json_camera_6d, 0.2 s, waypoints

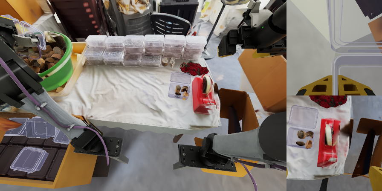R 318 -138 377, 11 17 98, 99 5 -12, 93. L -558 -309 475, -19 -92 34, -55 39 74, 2. Camera 550, -6 -58 -82
{"right": {"position": [0.318, -0.138, 0.377], "rotation": [0.072, -0.985, 0.159, 0.992, 0.054, -0.117], "gripper": 0.093}, "left": {"position": [-0.558, -0.309, 0.475], "rotation": [0.815, 0.045, 0.578, -0.547, 0.388, 0.741], "gripper": 0.002}}

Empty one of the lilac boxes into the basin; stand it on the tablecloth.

{"right": {"position": [0.318, -0.138, 0.377], "rotation": [0.072, -0.985, 0.159, 0.992, 0.054, -0.117], "gripper": 0.093}, "left": {"position": [-0.547, -0.302, 0.476], "rotation": [0.787, 0.073, 0.613, -0.594, 0.361, 0.719], "gripper": 0.000}}
